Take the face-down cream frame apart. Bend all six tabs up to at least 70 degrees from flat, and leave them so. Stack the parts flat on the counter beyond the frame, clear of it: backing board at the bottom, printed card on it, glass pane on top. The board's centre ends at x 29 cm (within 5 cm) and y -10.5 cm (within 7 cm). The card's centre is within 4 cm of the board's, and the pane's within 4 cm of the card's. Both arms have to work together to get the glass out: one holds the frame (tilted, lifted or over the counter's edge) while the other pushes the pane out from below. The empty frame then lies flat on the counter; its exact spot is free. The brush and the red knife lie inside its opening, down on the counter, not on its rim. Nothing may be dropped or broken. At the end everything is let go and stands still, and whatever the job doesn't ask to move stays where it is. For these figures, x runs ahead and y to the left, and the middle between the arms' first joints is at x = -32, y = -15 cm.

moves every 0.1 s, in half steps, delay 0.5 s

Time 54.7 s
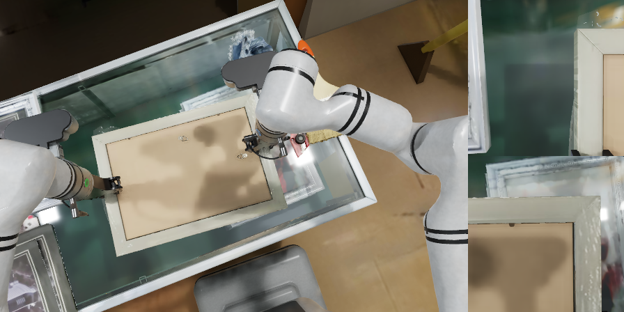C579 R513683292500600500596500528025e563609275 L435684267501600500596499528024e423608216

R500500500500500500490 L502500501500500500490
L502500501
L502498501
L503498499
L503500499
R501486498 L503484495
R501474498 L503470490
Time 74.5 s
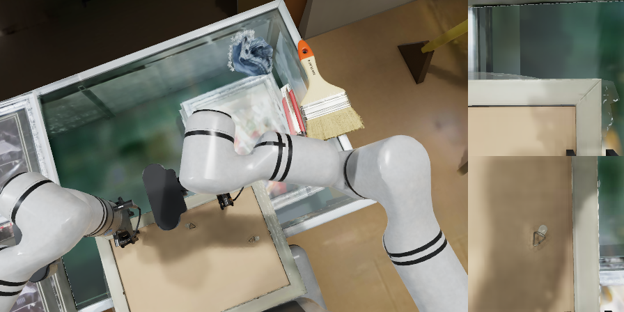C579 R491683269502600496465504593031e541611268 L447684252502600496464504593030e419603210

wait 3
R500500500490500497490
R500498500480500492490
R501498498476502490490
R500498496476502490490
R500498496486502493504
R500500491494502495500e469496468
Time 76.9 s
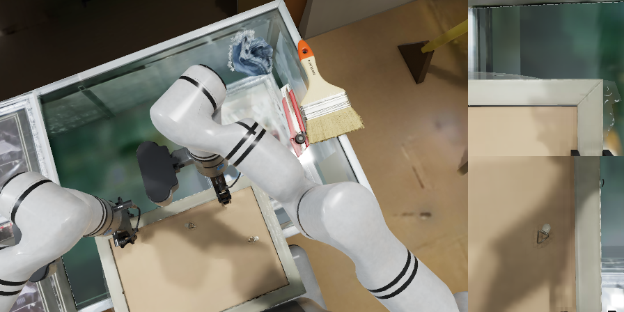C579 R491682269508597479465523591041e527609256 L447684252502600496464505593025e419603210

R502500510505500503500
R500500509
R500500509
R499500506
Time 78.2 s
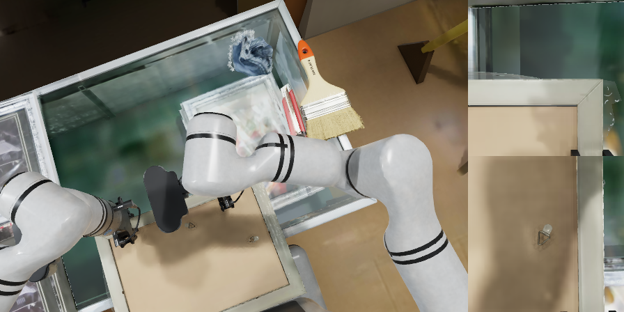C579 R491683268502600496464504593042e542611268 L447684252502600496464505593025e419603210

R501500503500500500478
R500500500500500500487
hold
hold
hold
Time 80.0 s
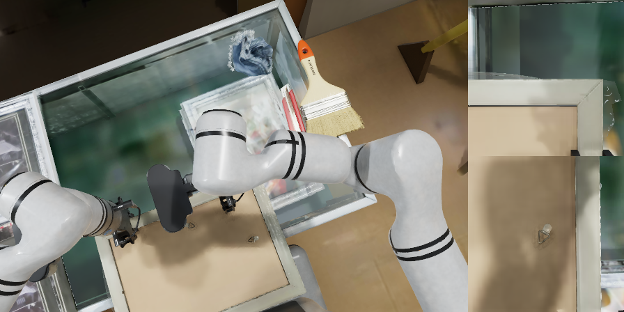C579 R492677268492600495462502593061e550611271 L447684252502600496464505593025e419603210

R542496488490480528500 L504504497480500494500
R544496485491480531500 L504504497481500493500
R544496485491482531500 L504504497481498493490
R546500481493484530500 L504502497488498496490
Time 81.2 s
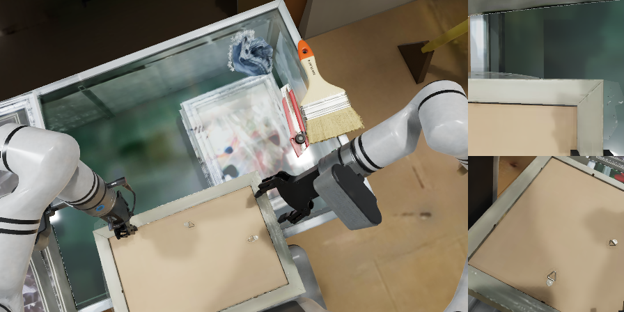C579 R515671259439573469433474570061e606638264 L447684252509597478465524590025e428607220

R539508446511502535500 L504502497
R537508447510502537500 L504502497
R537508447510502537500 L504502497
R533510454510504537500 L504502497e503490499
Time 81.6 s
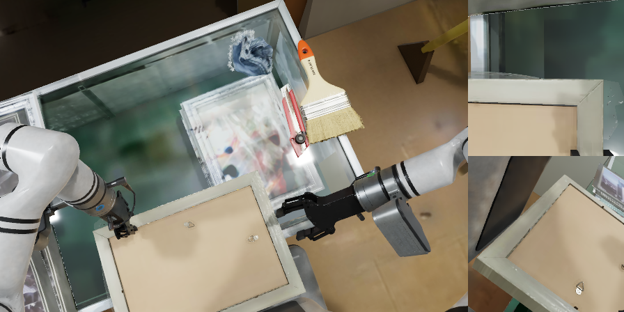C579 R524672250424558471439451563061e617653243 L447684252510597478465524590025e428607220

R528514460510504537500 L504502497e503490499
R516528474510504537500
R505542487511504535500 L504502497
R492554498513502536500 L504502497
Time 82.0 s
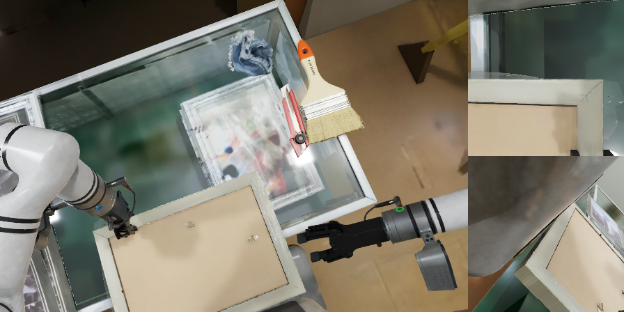C579 R533674239412540475453430555061e618664216 L447684252510597477465524590025e428607220

R485560503513502536500e478518516 L504502497
R487534504504502522500e504500513 L504502497
R490538502490502511500 L504502497
R485554499489502517500 L504502497
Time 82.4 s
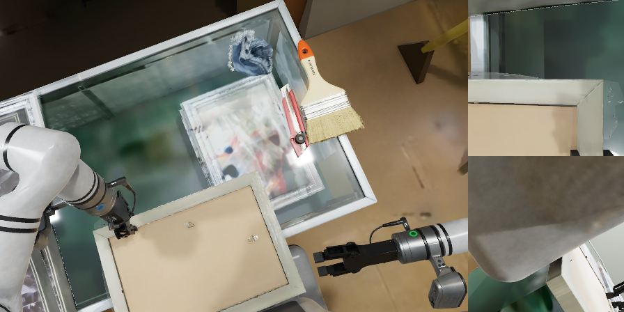C579 R538680233404518479474415546061e610670201 L447684252509597477465525591025e428606220

R479554496487502516500 L504502497
R459530488485500517500e484512526 L504502497
R440516480485498519500e476514519 L504502497
R442512486487500516500 L504502497
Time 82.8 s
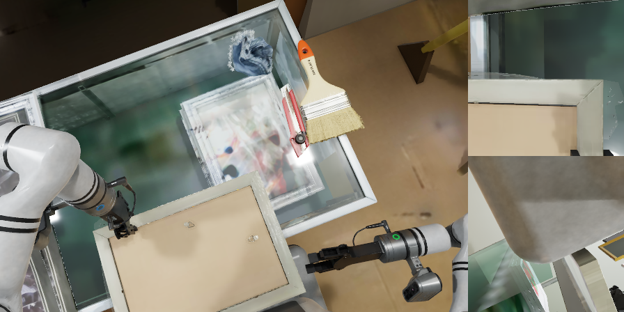C579 R536690232402500481492409541061e605674202 L447684252509597477465525591025e428606220

R439498484493500519500 L504502497
R433490481496500521500 L504502497
R428488478496500521500 L504502497
R455492488496500512500e483506511 L504502497
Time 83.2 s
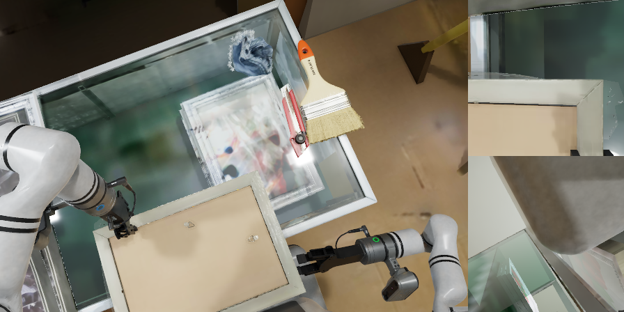C579 R530699230402487482502413549061e601677207 L447684252509597477465525591025e428606220

R456488486496498512500e486504510 L504502497
R450486488498500512500 L504502497
R444484482497498514500 L504502497
R464488490499500511500 L504502497
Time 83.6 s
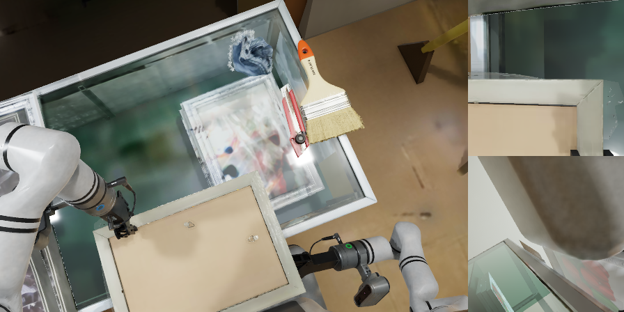C579 R517699226405474483514416553061e593680209 L447684252509597477465525591025e428606220

R471490491498500508500 L504502497
R472490490498498508500e486502513 L504502497
R472490490498498508500e489502517 L504502497
R477494497 L504502497e503490499
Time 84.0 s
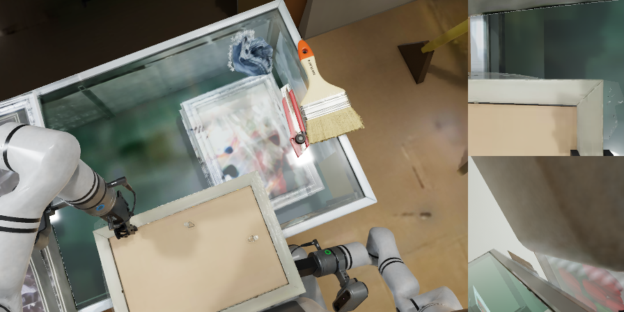C579 R507697223408466483520419555061e588682211 L447684252509597477465525591025e428606220

R481494497500500504500 L504502497e503490499
R484492496
R484492496499500506500 L504502497
R486494497 L504502497
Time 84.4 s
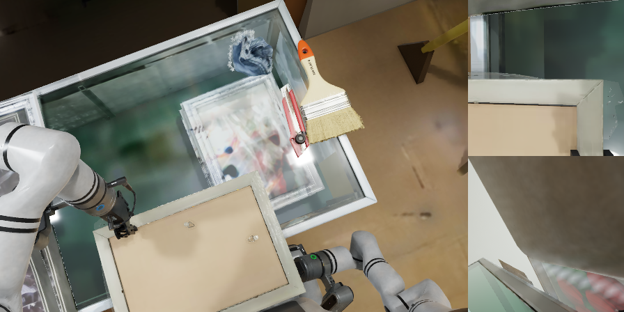C579 R501695220410460482524421556061e583683213 L447684252509597477465525591025e428605220

R484494496 L504502497
R489494499500500504500 L504502497
R495496502e496500512 L504502497
R498498504 L504502497
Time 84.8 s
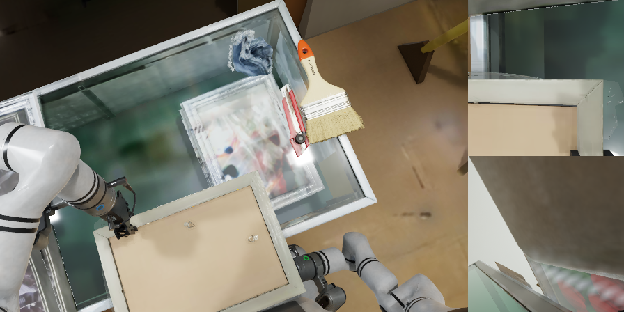C579 R498695219411458483526421556061e581683214 L447684252509597477465525591025e429604220

Re504500493 L504502497
Re505500491 L504502497
Re505500491 L504502497
Re505500491 L504502497
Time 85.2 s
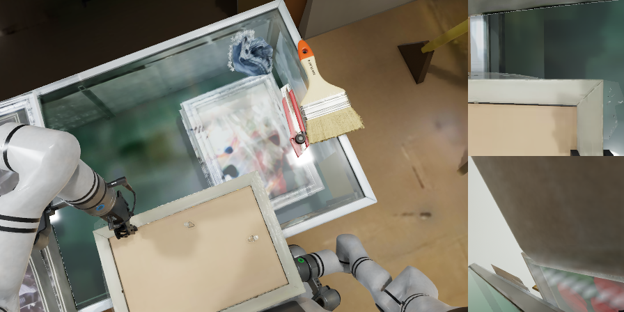C579 R495694219412456483528422556061e579683217 L447684252509597477465525591025e429604220

Re505500491 L504502497
Re505500491 L504502497
Re505500491 L504502497
R500486500498500504500e506500492 L504502497
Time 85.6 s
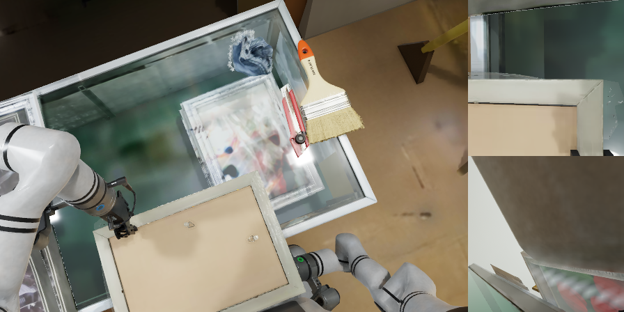C579 R495694219412455483528422556061e579683218 L447684252509597477465525591025e429604220

R499474502498500508500e507500490 L504502497
R500470504498502508500 L504502497
R501470503498500508500 L504502497
R503468504499502511500 L504502497
R504466505498500512500 L504502497
R503464506498500512500 L504502497
R502464505499500511500
R501476503501502507500
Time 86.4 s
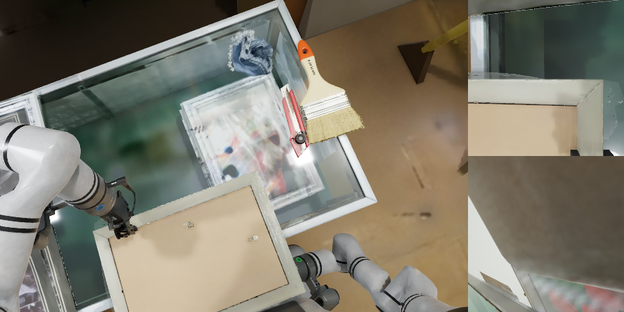C579 R495689219414451483532425558061e579683216 L447684252509597477465525591025e429604220

R502492501
hold
hold
hold
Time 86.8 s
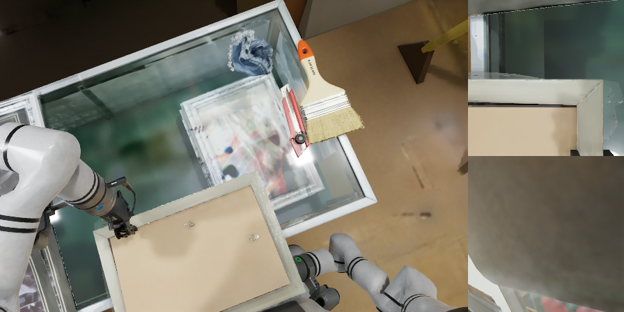C579 R495682220419444483537428559061e579683216 L447684252509597477465525591025e429604220

hold
hold
hold
L503500499500500500514
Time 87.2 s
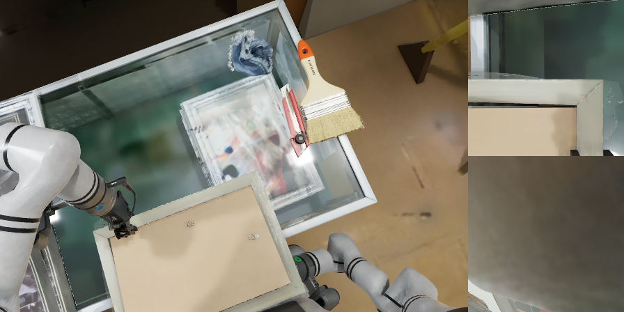C579 R495681220419444484538428558061e580683215 L447684252509597477465525591025e429604220

L503500499500500500508
L500484500514498494505
L499468502528496490500
L487460495535496489500
L487462491535498489500
L482468475533500488500
L480474465532502485500
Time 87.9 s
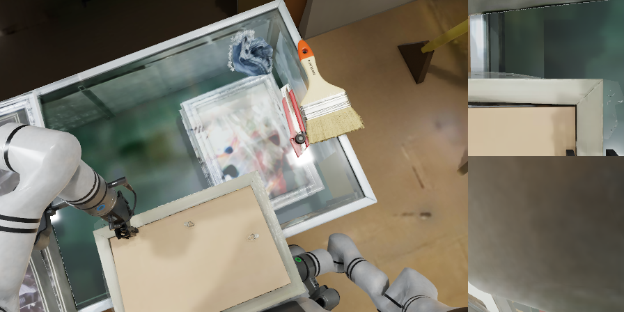C579 R495681220419443484539428558061e580683215 L447684252510597479465523591034e427603218

L476478456532502485500
L473480452532502487500
L473482448530502486500
L476486447528500485500
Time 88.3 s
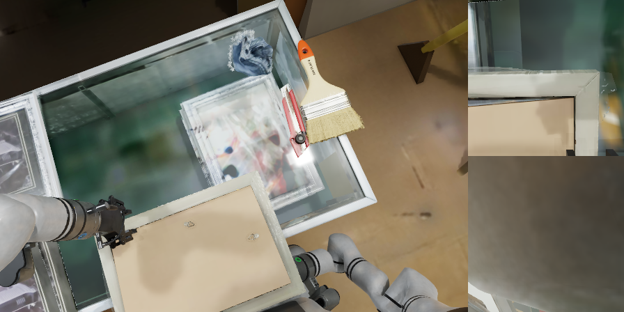C579 R495681220419443484539429558061e580683215 L448677252520598503467504594034e415598199

L479492446523498487500
L482502457512494495500
L486506461508494493500
L493500467510498494500e514514447
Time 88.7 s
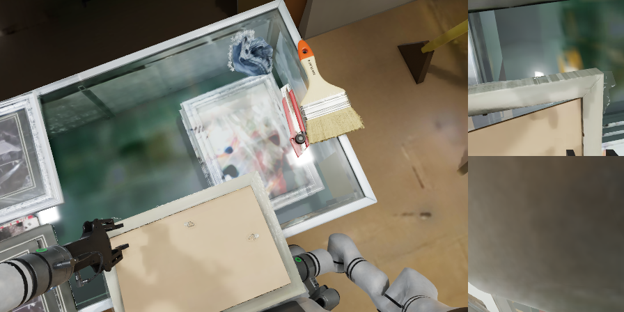C579 R495681220419443484539429558061e580683215 L446669245534589529474479594034e411592169

L495504450515496492500e510564408
L510498438528504490500
L521502425530500491500
L530498430532500494500
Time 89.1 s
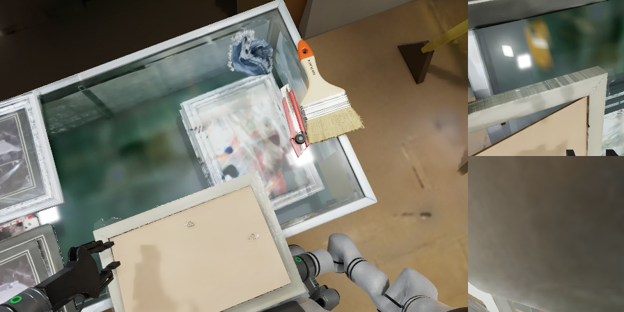C579 R495681220419443484539429558061e580683215 L444666239540582541475466591034e418587151

L524500454521498495500
L523496460520498497500
L531494449528504503500
L529498454522502500500
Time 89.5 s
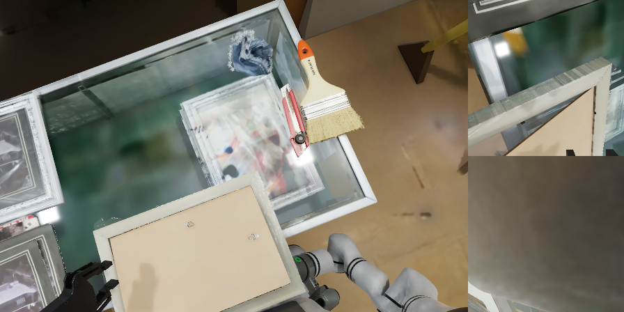C579 R495681220419443484539428558061e580683215 L445665229543573553478452585034e422596135

L526494459523500499500
L528494456524502501500
L527494458521500499500
L514494478513498498500
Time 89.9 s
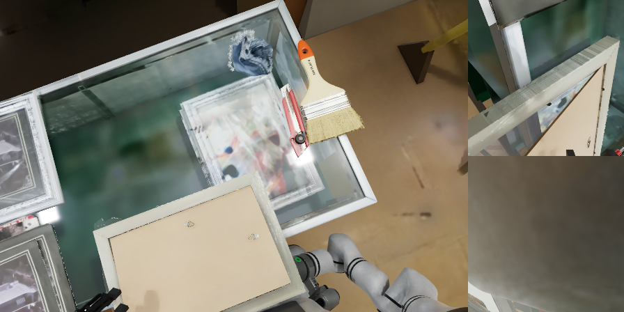C579 R495681220419443484539428558061e580683215 L451664219545563564481437575034e436612118

L511496483512498499500
L513496480513500500500
L513496480510500498500
L511496483509500500500
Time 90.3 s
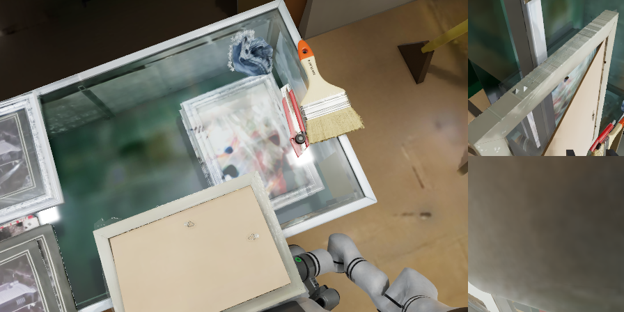C579 R495681220419443484539428558061e580683215 L457664209546552571485425565034e453624110

L509496487509500500500
L506498488507500499500
L508498489505500498500
L508498489507500499500
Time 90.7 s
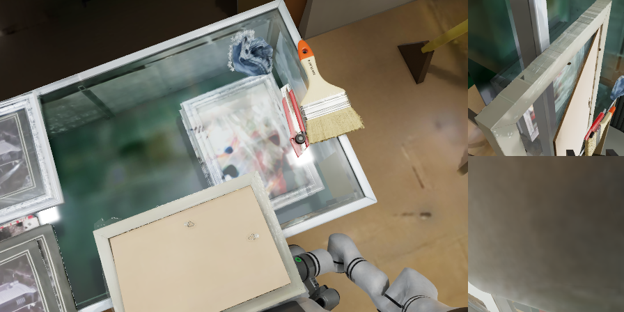C579 R495681220419443484539428558061e580683215 L460663205546546575485420558034e462630109

L508498489507500499500
L504498493
hold
hold
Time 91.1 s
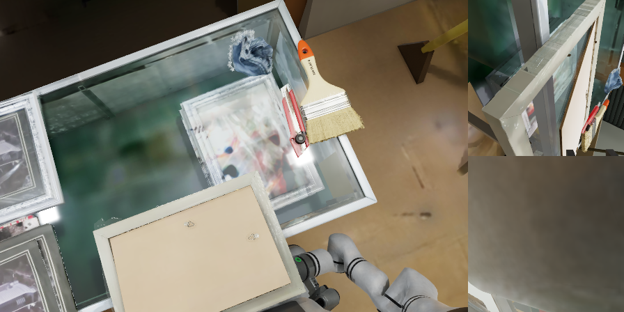C579 R495681220419443484539428558061e580683215 L461663202547542578486417554034e467632109

hold
hold
Le498470495
Le497440489
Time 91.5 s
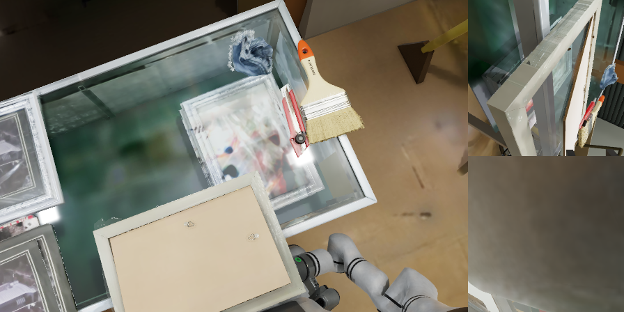C579 R495681220419443484539428558061e580683215 L462662200547540579486415551034e469633109

Le491426491
L499504497e487424495
L499504497e483424498
L499502497e480426503
Le477428509
L499504497e473430513
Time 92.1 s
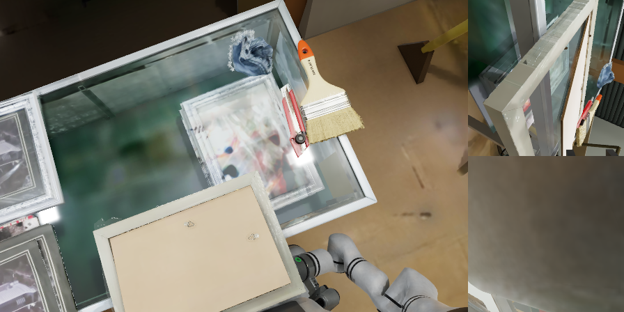C579 R495681220419443484539428558061e580683215 L463662200547538579487414549034e469627109

L502504496e476444512
L502504496
hold
hold
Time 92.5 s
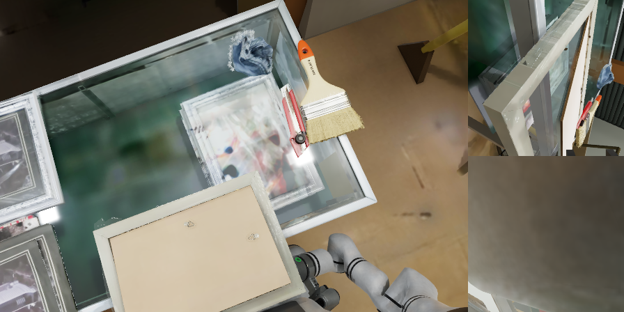C579 R495681220419443484539428558061e580683215 L462662200547538580487414549034e466612108

hold
L517510507508490506500
L533520510519480512500
L538522513524474515500
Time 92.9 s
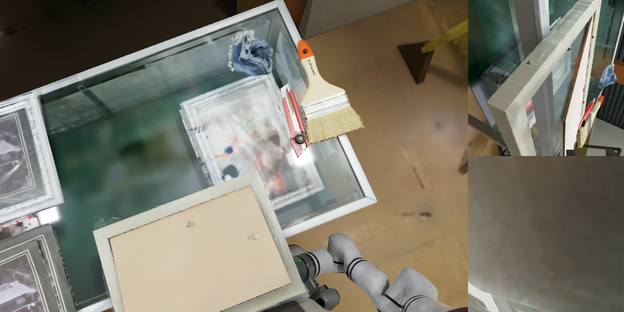C579 R495681220419443484539428558061e580683215 L462662200547539579486415551034e464604110

L533522515526470516500
L531520523522472514500
L525520526517478511500
L516512522512486506500
L507508522507492504500
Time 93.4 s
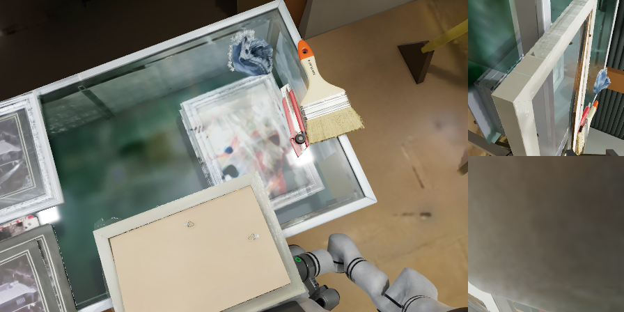C579 R495681220419443484539428558061e580683215 L467665201538535585488410543034e475608110

L503506524
L501504523
L502502514
L501502512
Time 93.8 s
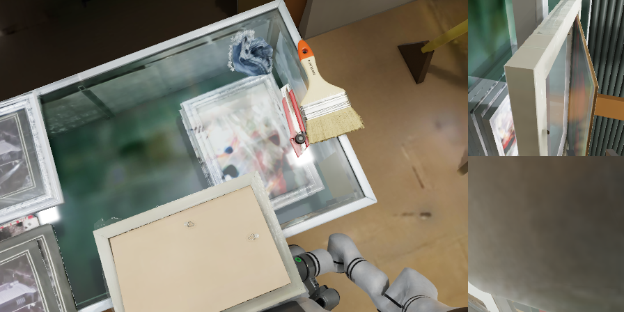C579 R495681220419443484539428558061e580683215 L474670205522525594491404528034e496616115

L502502513
L503502515
L503502515
L502502517
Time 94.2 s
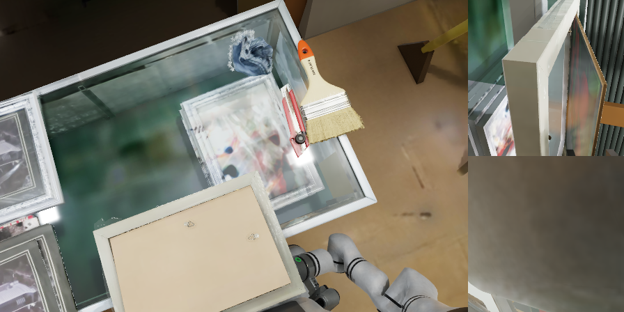C579 R495681220419443484539428558061e580683215 L475671209519524595491404526034e500619116

L502502510
L500500504
hold
hold
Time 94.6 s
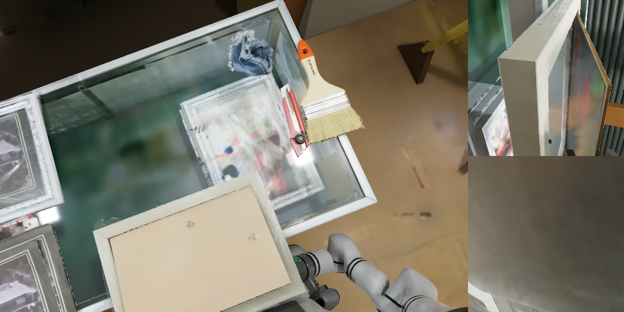C579 R495681220419443484539428558061e580683215 L475672211519524595491404526034e500620117

hold
L502500501500500500466
L502500501500500500466
L500500500500500500480
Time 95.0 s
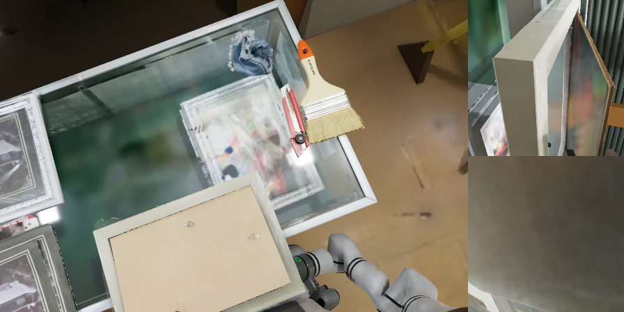C579 R495681220419443484539428558061e580683215 L476672213519524595491404526034e500621117

L500502500500500500495
L500500500500500500495
L500500500500500500495
hold
hold
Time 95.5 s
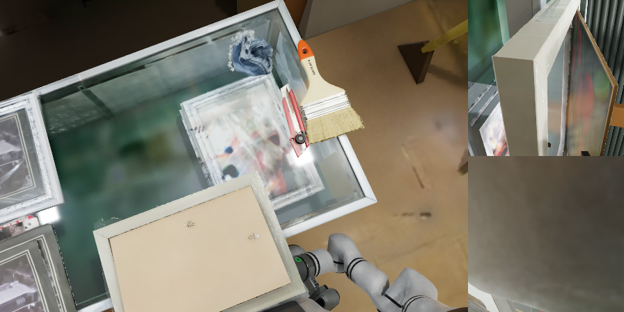C579 R495681220419443484539429558061e580683215 L476672213519524595491404526006e500622117

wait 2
R506524501501500494500 L499494497507500504495
R512548504501500485500 L500488496514498507495
R517560507502498479500 L497478496522498509495
R520562506504500479500 L496464500528498510495
R538550513504502479500 L476456524526498507495
R556534518504500479500 L458460541519498503495
R552526518505502482500 L460466538515498506495
R549522514504502484500e564480497 L464472542510500503495
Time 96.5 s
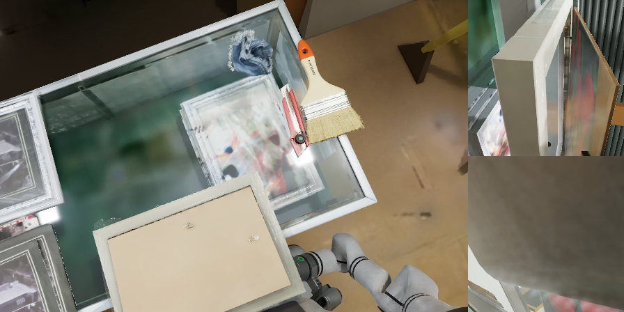C579 R497688220415450483533425558061e582683217 L476671212517518597496402519006e501625117

R553518516502502483500e566476498 L457478552
R560520522503502481500 L453478555
R540514514502502488500 L475482534504504502495
R540510514502502488500 L480484539504504502495
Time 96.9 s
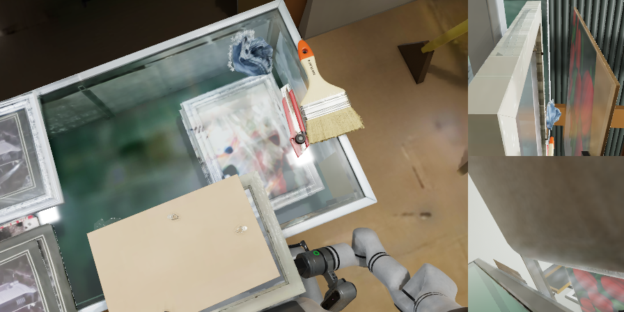C579 R505695223410460483524420555061e589681218 L470666216515508599500400508006e498631117

R550508517504500484500 L470486552
R560510522505502482500 L461484561
R540508514502502488500 L481484540
R536502512504500488500 L485486542
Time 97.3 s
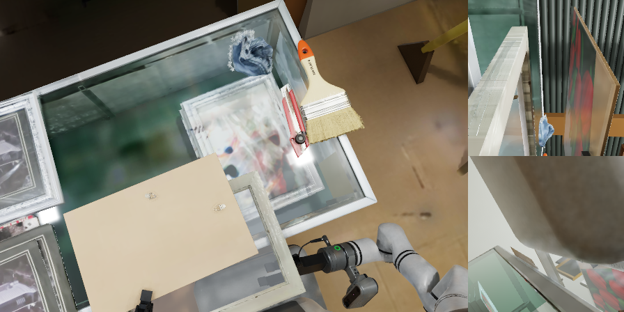C579 R515698226406472483515417554061e602677217 L460664226514506599501400506006e488640115

R544496516507500486500 L479488557
R552496521508502484500 L474486568
R536498512506500489500e523480490 L490486545
R520482508509500491500 L492488545502502501495
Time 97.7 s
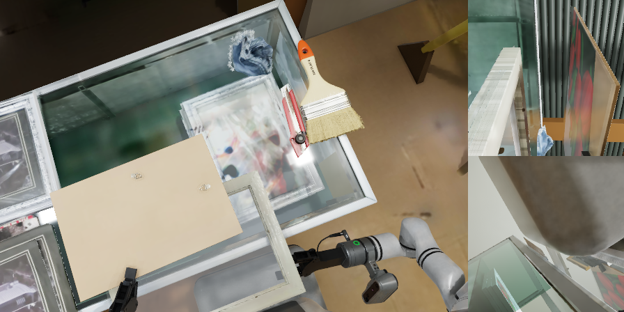C579 R523699229404480483508415552061e609672217 L454663235514506599500400506006e478645114

R514462503514500491500 L486490561498500499495
R520456506516500490500 L484486570
R516476504510500494500 L496486547500502504495
R511478501501500489500 L496488547
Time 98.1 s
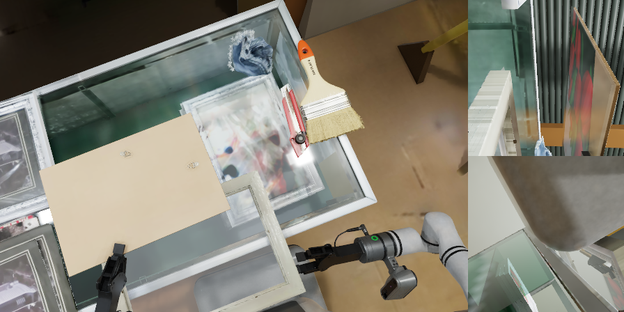C579 R532699232402489482501412548061e617666215 L448662245514506599501400506006e464651117

R510468498493498483500 L491490561497500501495
R514460498494498481500 L487486572498500504495
R510478498498500486500 L491488547499502506495
R508480497496500487500 L491486547499500506495
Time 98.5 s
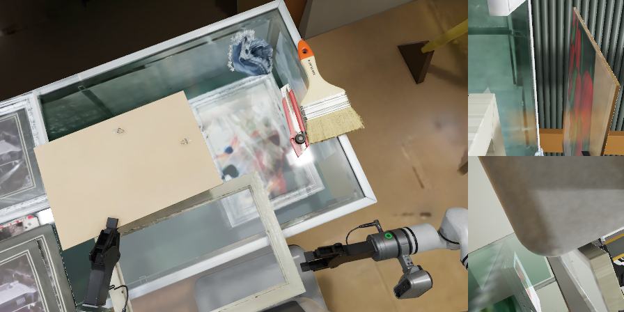C579 R535692233402496481496408540061e623660211 L445662256513507599500400507006e449653122

R509472500491500482500 L488490562496498503495
R511466501492500480500 L484480573496500507495
R507480499495500488500e512468490 L489480551499500506495
R502480513494504490500e507476495 L496466547493498505495
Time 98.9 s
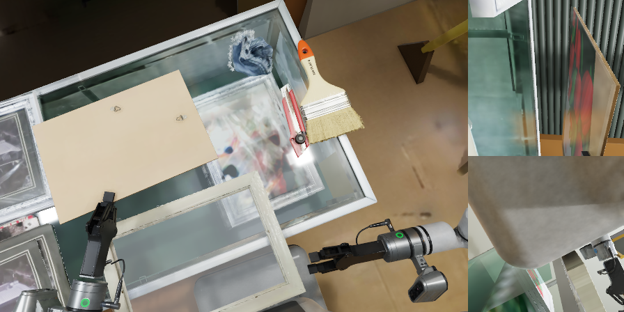C579 R536685233402505480487411543061e629651209 L442661267513510599499400510006e430649131

R500474527489508487500 L498460555484494501495
R499468531490508486500 L498440564485494508495
R494476546489512490500 L507426551484494510495
R488482562488516496500 L516418538481494506495
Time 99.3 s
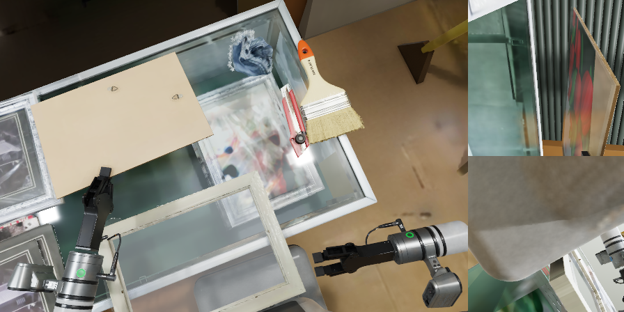C579 R537679233403515479477415547061e633641208 L440661279511514598500401514006e413637147

R487486559492514498500 L518420530486496506495
R487486559492514498500 L518416523486494506495
R485484567490518497500e499506515 L520418517480492503495
R486486561492516498500e498508512 L525410517487494502495
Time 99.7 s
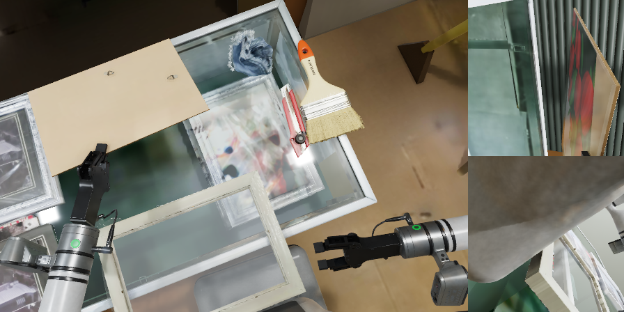C579 R537674238404521483473421556061e635635209 L439657288506528596496404528006e405615165

R486486558492514498500 L530404520488494501495
R485484564489516499500 L526414516482492500495
R486484558492514498500 L526420516486492497495
R487486559492516498500 L530426516484492496495
